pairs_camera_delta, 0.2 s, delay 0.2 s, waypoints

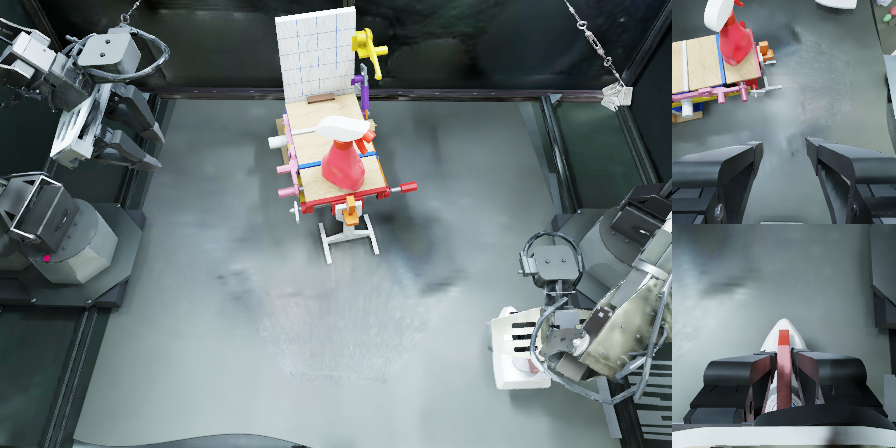R 272 149 742, 0 3 100, 100 -4 0, 10. L -233 -94 648, 61 43 66, -1 84 -54, 34. Camera 810, -1 -54 -84

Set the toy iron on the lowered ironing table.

R: position x=-29 y=-93 z=-64 rotation rx=-0.8 ry=-0.4 rz=+0.7 grip=-10 | L: position x=+1 y=+0 z=+1 rotation rx=-0.2 ry=-0.1 rz=+0.1 grip=+1
